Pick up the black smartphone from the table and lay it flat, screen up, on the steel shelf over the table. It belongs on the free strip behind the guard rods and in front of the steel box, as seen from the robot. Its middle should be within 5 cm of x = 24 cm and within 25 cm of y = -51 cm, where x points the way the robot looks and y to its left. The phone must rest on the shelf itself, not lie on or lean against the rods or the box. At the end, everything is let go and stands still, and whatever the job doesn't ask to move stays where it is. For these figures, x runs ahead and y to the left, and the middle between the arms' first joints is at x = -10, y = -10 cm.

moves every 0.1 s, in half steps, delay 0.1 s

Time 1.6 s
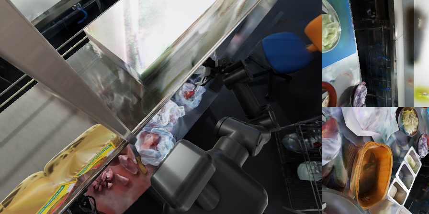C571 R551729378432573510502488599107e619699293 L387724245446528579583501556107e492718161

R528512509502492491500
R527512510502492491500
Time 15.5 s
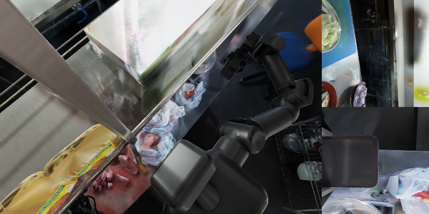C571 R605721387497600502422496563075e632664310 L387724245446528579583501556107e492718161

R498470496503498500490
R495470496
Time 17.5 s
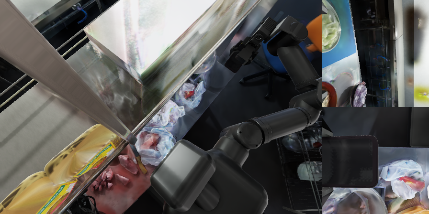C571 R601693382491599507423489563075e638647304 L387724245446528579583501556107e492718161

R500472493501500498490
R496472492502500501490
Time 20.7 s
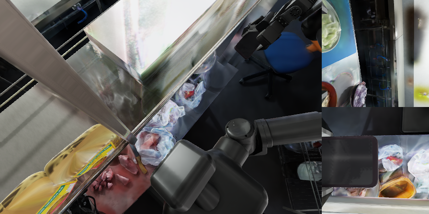C571 R593646371480596517427474563075e634612289 L387724245446528579583501556107e492718161

R494470498502500501490
R495468496503502502490
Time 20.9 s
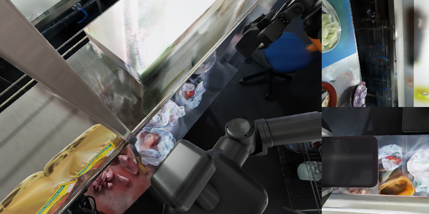C571 R592643371480596517427474563075e634611288 L387724245446528579583501556107e492718161

R495468496e485470486
R494470495503500502490e482466487
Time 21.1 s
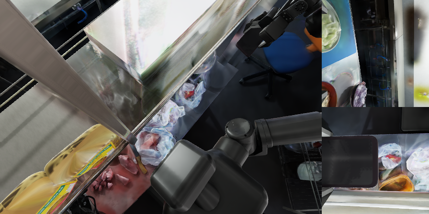C571 R591640370478596518428472563075e633609287 L387724245446528579583501556107e492718161

R497472498
R495472496
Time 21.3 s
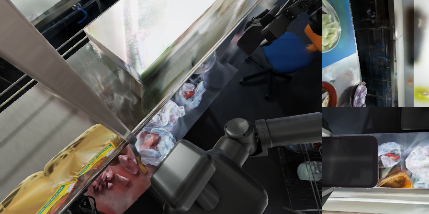C571 R591637370478596519428472563075e632607286 L387724245446528579583501556107e492718161

R490472500
R485474504e480470500
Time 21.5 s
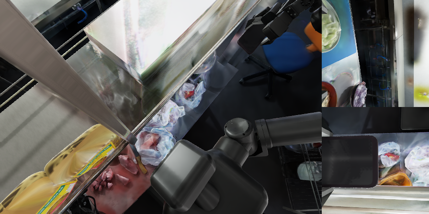C571 R590635369478596519428471563075e630605286 L387724245446528579583501556107e492718161

R482476507e474466501
R485476506500502497490
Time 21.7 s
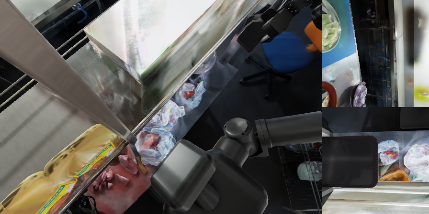C571 R588632370478596519428471563075e629602286 L387724245446528579583501556107e492718161

R484476505
R484476505498500499490
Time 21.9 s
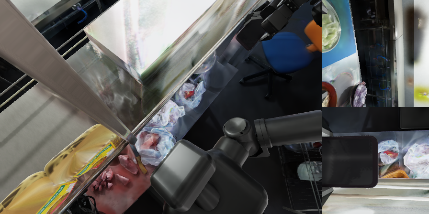C571 R586630370479596518428472563075e627600287 L387724245446528579583501556107e492718161

R484474505
R482478507e472470504
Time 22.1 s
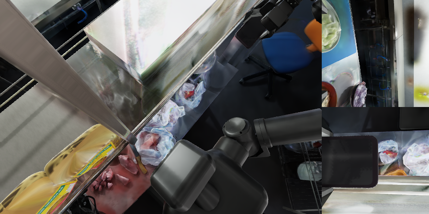C571 R585627370479596518428473564075e625598288 L387724245446528579583501556107e492718161

R480486510498500496490e467466508
R482494514496502492490
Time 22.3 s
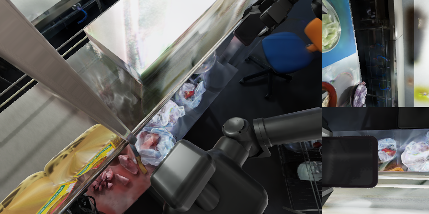C571 R583626371480596517428474564075e622595289 L387724245446528579583501556107e492718161

R475498517496500495490
R474496518495500496490
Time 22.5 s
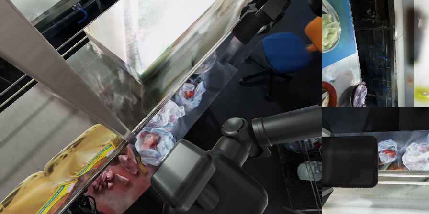C571 R581626373482597516427476564075e620593291 L387724245446528579583501556107e492718161

R474496518495500496490
R474496518496500495490e463474520
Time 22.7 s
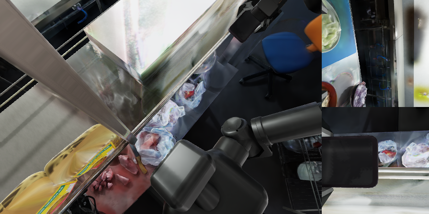C571 R579625374483598514427478565075e618592293 L387724245446528579583501556107e492718161

R475496517496500495490e460472517
R481496516496502495490
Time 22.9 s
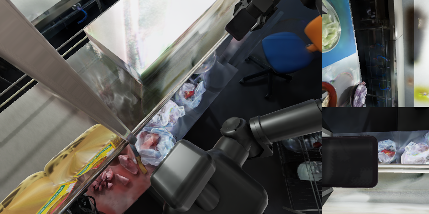C571 R575625376485598512427481565075e614590295 L387724245446528579583501556107e492718161

R478500516496500495490
R477502518496500495490
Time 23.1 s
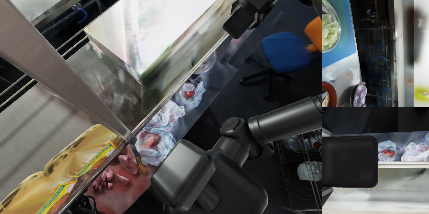C571 R574625377487599511427483566075e611588297 L387724245446528579583501556107e492718161

R474504518496500495490
R476504519496500495490e464488525
